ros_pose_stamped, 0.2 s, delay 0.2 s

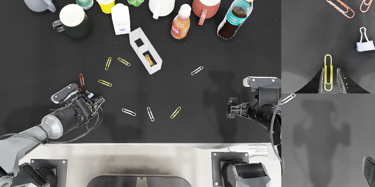R 198 -311 151, 41 -2 -91, -3 -100 1, 98. L 212 174 13, 18 11 -98, 56 -83 2, 15. Camera 54 -5 893, 24 -1 -97, -3 -100 0
right_pose: {position: {x: 0.1975, y: -0.3115, z: 0.1512}, orientation: {x: 0.978, y: -0.016, z: 0.210, w: 0.007}}
right_gripper: {position: 0.0978}
left_pose: {position: {x: 0.2120, y: 0.1739, z: 0.0130}, orientation: {x: -0.950, y: -0.293, z: -0.104, w: 0.024}}
left_gripper: {position: 0.0148}

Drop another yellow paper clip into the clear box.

right_pose: {position: {x: 0.1975, y: -0.3116, z: 0.1511}, orientation: {x: 0.978, y: -0.015, z: 0.210, w: 0.007}}
right_gripper: {position: 0.0982}
left_pose: {position: {x: 0.2111, y: 0.1750, z: 0.0191}, orientation: {x: -0.950, y: -0.293, z: -0.103, w: 0.023}}
left_gripper: {position: 0.0034}
